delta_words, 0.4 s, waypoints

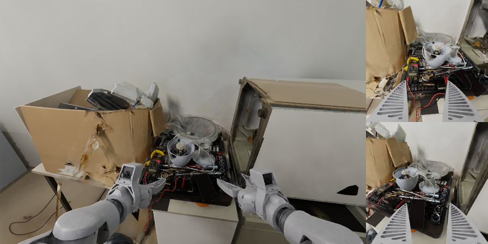R 192 474 403, -21 47 86, 97 0 24, 95. L -119 473 404, 18 53 83, 98 0 -21, 91. Base. Camera 644, 0 48 88, 100 -1 0

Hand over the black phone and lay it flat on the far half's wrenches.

R right 0 close 1 L right 0 open 1 B519499500
